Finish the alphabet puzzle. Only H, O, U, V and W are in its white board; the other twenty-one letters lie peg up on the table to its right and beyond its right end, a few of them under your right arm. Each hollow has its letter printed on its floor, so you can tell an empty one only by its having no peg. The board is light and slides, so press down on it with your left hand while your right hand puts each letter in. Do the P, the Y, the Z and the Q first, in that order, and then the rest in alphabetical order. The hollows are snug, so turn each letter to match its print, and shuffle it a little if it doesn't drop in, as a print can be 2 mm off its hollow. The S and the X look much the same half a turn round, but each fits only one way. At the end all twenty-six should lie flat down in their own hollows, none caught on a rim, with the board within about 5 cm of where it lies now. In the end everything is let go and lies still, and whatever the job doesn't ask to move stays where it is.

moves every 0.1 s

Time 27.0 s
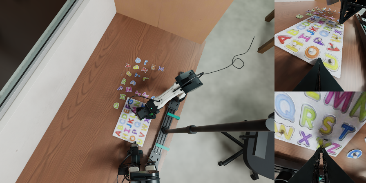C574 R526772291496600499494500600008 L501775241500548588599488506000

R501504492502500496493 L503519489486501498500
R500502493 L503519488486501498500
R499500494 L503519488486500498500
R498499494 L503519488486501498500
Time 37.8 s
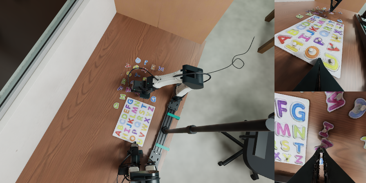C574 R514767325482598502513501599008 L501775241500548588599488506000

R509482471501485505493 L503519488486501498500
R516491465500485501493 L503519488486500498500
R520498463500486499493 L503519488486501498500
R525507463500487496493 L503519489486501498500
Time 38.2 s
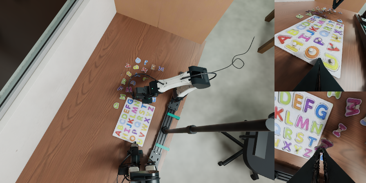C574 R516763313478597497494501600008 L501775241500548588599488506000

R527511465500489495493 L503519489486501498500
R521508478500494496493 L503519489486501498500
R521509483501496495493 L503519488486501498500
R521511484502496494493 L503519488486500498500
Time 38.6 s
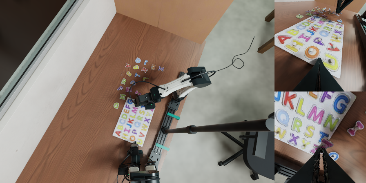C574 R520765304481598495483502598008 L501775241500548588599488506000

R523513484502495492493 L503519488486501498500
R522514489503497492493 L503519489486501498500
R521515495503497491493 L503519489486501498500
R520515498504497491493 L503519488486501498500
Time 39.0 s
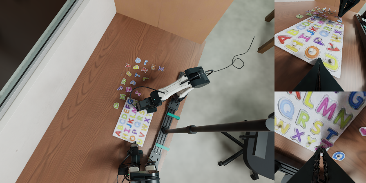C574 R524768299486599495477502597008 L501775241500548588599488506000

R519515500504497491493 L503519488486500498500
R518513500504497492493 L503519489486501498500
R517512501504497492493 L503519489486501498500
R517511501504497492493 L503519488486501498500
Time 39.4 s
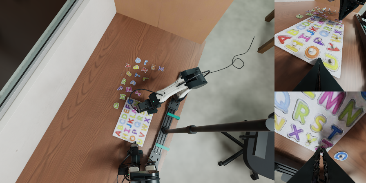C574 R526771299493600497475501597008 L501775241500548588599488506000

R516511501504497493493 L503519488486500498500
R513507501503497495493 L503519488486501498500
R511505501502498496493 L503519489486501498500
R509504502502498497493 L503519489486501498500
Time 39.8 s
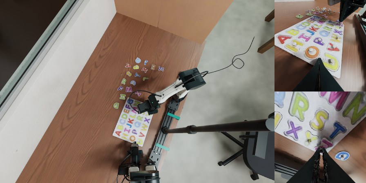C574 R527772299496600498474501596008 L501775241500548588599488506000

R509503502502498497493 L503519489486501498500
R509503502502498497493 L503519488486501498500
R509503502502498498493 L503519488486500498500
R507503502 L503519488486501498500
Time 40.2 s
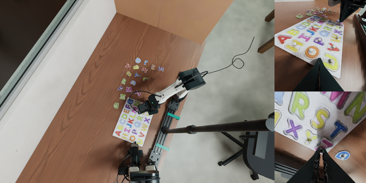C574 R528773298497600499473501596008 L501775241500548588599488506000

R507503502 L503519489486501498500
R504501502 L503519489486501498500
R503501501 L503519489486501498500
L503519488486501498500
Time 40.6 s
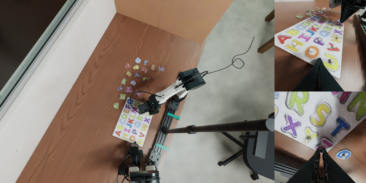C574 R530773299498600499472500596008 L501775241500548588599488506000

L503519488486500498500
L503519488486501498500
L503519489486501498500
R499500501 L503519489486501498500
R500502502501500500493 L503519489486501498500
R501503502502500499493 L503519488486501498500
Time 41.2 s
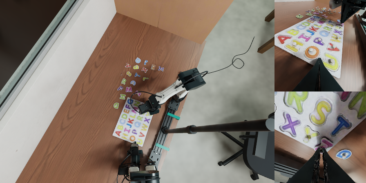C574 R530774299499600500472500596008 L501775241500548588599488506000

R501504503 L503519488486500498500
R503506503502500497493 L503519488486501498500
R504509503503500495493 L503519489486501498500
R504508503503500496493 L503519489486501498500
R501504502 L503519489486501498500
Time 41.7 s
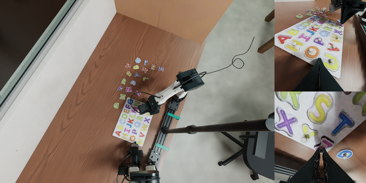C574 R531775299502600501471499596008 L501775241500548588599488506000

R500502501501500499493 L503519488486501498500
L503519488486500498500
L503519488486501498500
L503519489486501498500
L503519489486501498500
L503519489486501498500
L503519488486501498500
L503519488486500498500
L503519488486501498500
L503519489486501498500
R495497500500501503493 L503519489486501498500
R490492499499501507493 L503519489486501498500
R488492498498501508493 L503519488486501498500
R487493496498501508493 L503519488486500498500
R490498497499501505493 L503519488486501498500
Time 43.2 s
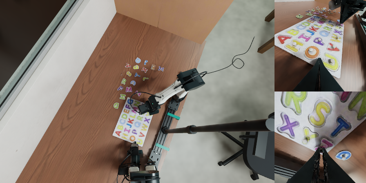C574 R530774299498600501471499596008 L501775241500548588599488506000

R494501499 L503519489486501498500
R497503500500501501493 L503519489486501498500
R501504500500501498493 L503519488486501498500
R505504501501501497493 L503519488486501498500
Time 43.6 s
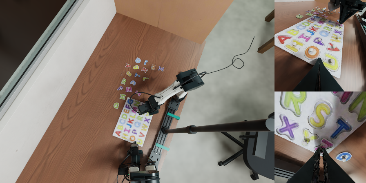C574 R529775299498600501471499596008 L501775241500548588599488506000

R506503502501501497493 L503519489486501498500
R507503502501501496493 L502519489486501498500
R506503501501501497493 L503519488486501498500
R506503501501501497493 L503519488486500498500
R506503501500501497493 L503519488486501498500
R506503501500501497493 L503519489486501498500
R506503501501501497493 L503519489486501498500
R506503501501501497493 L503519488486501498500
R506503501500501497493 L503519488486501498500
R506503501500501497493 L503519489486501498500
R499496499499500502493 L503519489486501498500
R493488497497500506493 L503519488486501498500
R491484496496500508493 L503519488486500498500
R490481495495500510493 L503519488486501498500
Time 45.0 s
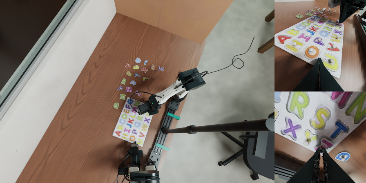C574 R528773298494600499471499596008 L501775241500548588599488506000

R496486498496500505493 L503519489486501498500
R503491500498501500493 L503519489486501498500
R506497501499501498493 L503519489486501498500
R502499500499501498493 L503519488486500498500
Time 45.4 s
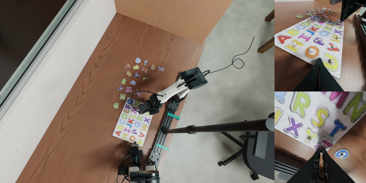C574 R529771299494600499471499596008 L501775241500548588599488506000

R502502500499501498493 L503519488486500498500
R501502499 L503519488486501498500
R502503500500501497493 L503519489486501498500
R503504501500501497493 L503519489486501498500
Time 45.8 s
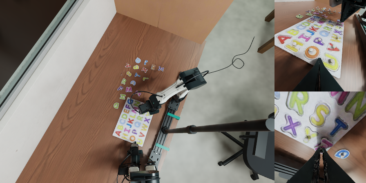C574 R530773299497600500471499596008 L501775241500548588599488506000

R501503500 L503519488486501498500
L503519488486501498500
L503519489486501498500
L503519489486501498500
L503519488486501498500
L503519488486500498500
L503519488486501498500
L503519489486501498500
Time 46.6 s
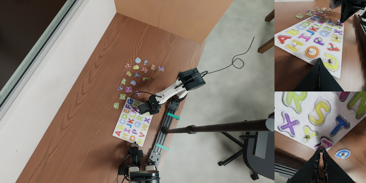C574 R530774299499600501471499596008 L501775241500548588599488506000

R500499499 L503519489486501498500
L503519489486501498500
R500501500 L503519488486501498500
R500504500500501499493 L503519488486500498500
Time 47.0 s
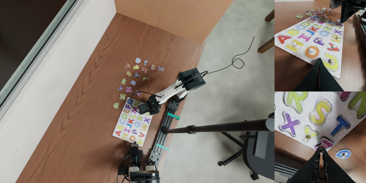C574 R530774299499600500471499596008 L501775241500548588599488506000

R502506501501501498493 L503519488486501498500
R504508502502501496493 L503519489486501498500
R504508502502501496493 L503519489486501498500
R501505501 L503519489486501498500
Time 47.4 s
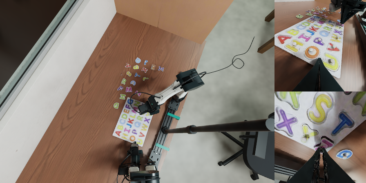C574 R531775299502600501471499596008 L501775241500548588599488506000

R499502500500501500493 L503519488486501498500
L503519488486500498500
L503519488486501498500
L503519489486501498500
L503519489486501498500
L503519488486501498500
L503519488486501498500
L503519488486501498500
L503519489486501498500
R496498500500501503493 L503519489486501498500
R492496500500501505493 L503519489486501498500
R490496498499501506493 L503519488486501498500
R489497497498501506493 L503519488486500498500
R493499499499501504493 L503519488486501498500
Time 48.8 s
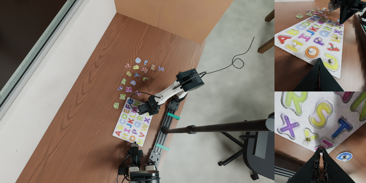C574 R529775298498600500471500596008 L501775241500548588599488506000

R495501500500501502493 L503519489486501498500
R500502502501501500493 L503519489486501498500
R504503503502501498493 L503519489486501498500
R506503504502501496493 L503519488486501498500
R509503504502501495493 L503519488486500498500
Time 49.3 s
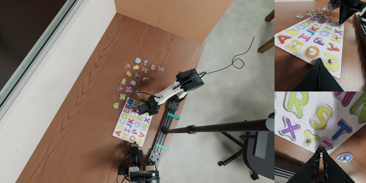C574 R529775298498600500471500596008 L501775241500548588599488506000

R508503504502501496493 L503519488486501498500
R507503504502501496493 L503519489486501498500
R507503504502501496493 L503519489486501498500
R507503504502501496493 L503519488486501498500
R507503504502501497493 L503519488486501498500
R507503504502501497493 L503519488486501498500
R507503504502501497493 L503519489486501498500
R508503504502501496493 L502519489486501498500
R500496500499500501493 L503519488486501498500
R493488497497500507493 L503519488486501498500
R491484496496500508493 L503519488486501498500
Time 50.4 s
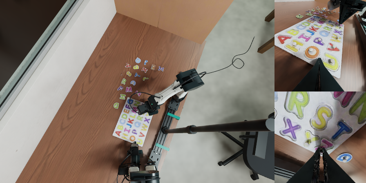C574 R528774298496600499471500596008 L501775241500548588599488506000

R491482496496500509493 L502519489486501498500
R499487500498501504493 L502519489486501498500
R505491503500501500493 L503519488486501498500
R506494504 L503519488486500498500
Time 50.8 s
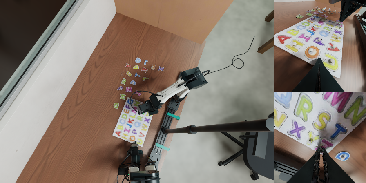C574 R528771298493600497471501596008 L501775241500548588599488506000

R504497503501501499493 L503519488486501498500
R503500502501501498493 L503519489486501498500
R504502503502501497493 L503519489486501498500
R504502502501501497493 L503519489486501498500
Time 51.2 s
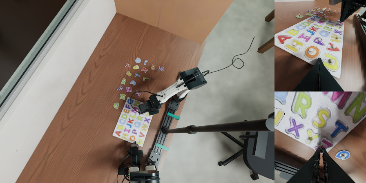C574 R529772298495600498472501596008 L501775241500548588599488506000

R504503503502501497493 L503519488486501498500
R504504503502501497493 L503519488486500498500
R504503503502501497493 L503519488486501498500
R502501502 L503519489486501498500
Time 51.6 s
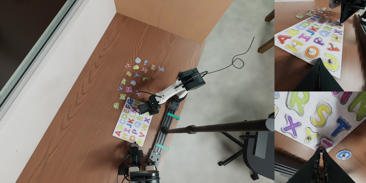C574 R530774298498600499472500596008 L501775241500548588599488506000

L503519489486501498500
R501499501 L503519488486501498500
R501498501 L503519488486500498500
R501498501 L503519489486501498500
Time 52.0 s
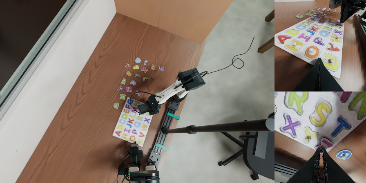C574 R530774299499600500472500596008 L501775241500548588599488506000

L503519489486501498500
R498498500 L503519488486501498500
R498498500 L503519488486500498500
R498498500 L503519488486501498500
R498498500 L503519489486501498500
R498498499 L503519489486501498500
R498498499 L503519489486501498500
R498499499 L503519488486501498500
R498499499 L503519488486500498500
R498499499 L503519488486501498500
R498499499 L503519489486501498500
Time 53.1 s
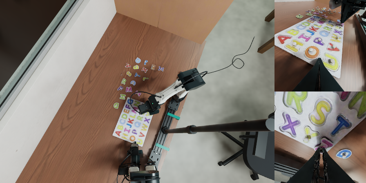C574 R530773299500600500473500596008 L501775241500548588599488506000

L503519489486501498500
L503519489486501498500
L503519488486501498500
R499501501 L503519488486500498500
R499502502501500500493 L503519488486501498500
R501504502 L503519489486501498500
R502505503502500498493 L503519489486501498500
R504508503503500497493 L503519489486501498500
R505510504503500495493 L503519488486501498500
R505510504503500495493 L503519488486500498500
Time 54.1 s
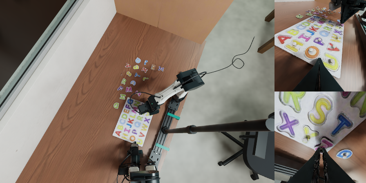C574 R531775299502600501473500596008 L501775241500548588599488506000

R503506503502500497493 L503519488486501498500
R500502501501499500493 L503519489486501498500
R500502501 L503519489486501498500
R500502501 L503519488486501498500
R500502502 L503519488486501498500
R500502502 L503519489486501498500
R500502502 L503519489486501498500
R501502501 L503519488486501498500
R501502501 L503519488486500498500
R501502501 L503519488486501498500
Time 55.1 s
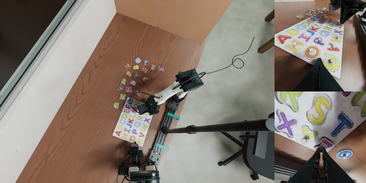C574 R531775299502600502473499596008 L501775241500548588599488506000

R501502502 L503519489486501498500
R502502501 L503519489486501498500
R502502501 L503519489486501498500
R502501501 L503519488486501498500
R502501501 L503519488486500498500
R502501501 L503519488486501498500
R502501501 L503519489486501498500
R502501500 L503519489486501498500
R502501500 L503519489486501498500
R502501501 L503519488486501498500
L503519488486500498500
L503519488486501498500
L503519489486501498500
L503519489486501498500
L503519488486501498500
R497501498499500501493 L503519488486501498500
R492501496498500503493 L503519489486501498500
R492501495498500503493 L503519489486501498500
R491502494497500504493 L503519488486501498500
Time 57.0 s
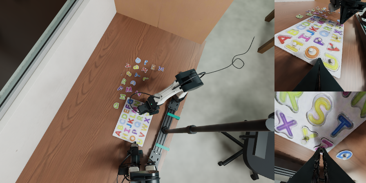C574 R530776299501600502472499596008 L501775241500548588599488506000

R490502494497500504493 L503519488486500498500
R494501496498500502493 L503519488486501498500
R497501497499500500493 L503519489486501498500
R499501498499500499493 L503519489486501498500
R501501499500500498493 L503519489486501498500
R503500500 L503519488486501498500
R503500500 L503519488486500498500
R503500500 L503519488486501498500
R503500500 L504519489486501498500
R503500500 L503519489486501498500
R503500500 L503519489486501498500
L503519488486501498500
L503519488486500498500
L503519488486501498500
R500500500500500500517 L503519489486501498500
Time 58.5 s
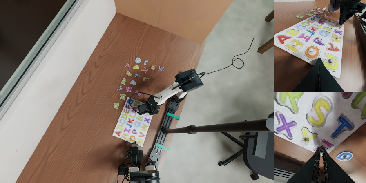C574 R530776299501600502472499596010 L501775241500548588599488506000

R499499500500500501517 L503519489486501498500
R492488497497500507512 L503519488486501498500
R483475494494499514500 L503519488486501498500
R479464496492499518514 L503519489486501498500
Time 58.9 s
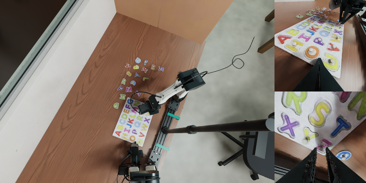C574 R529773299495600499471499596027 L501775241500548588599488506000

R478459501493499518514 L503519489486501498500
R481467516497499513507 L503519488486501498500
R480474526500498509500 L503519488486500498500
R478480534502497508500 L503519488486501498500
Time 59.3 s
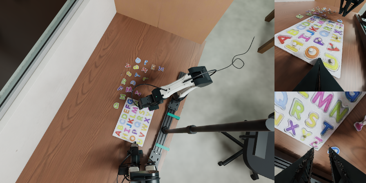C574 R527766306488599498473499596037 L501775241500548588599488506000

R476482536503496508500 L503519489486501498500
R476483538503495509500 L503519489486501498500
R476484539504495508500 L503519489486501498500
R477485541504495507500 L503519488486501498500
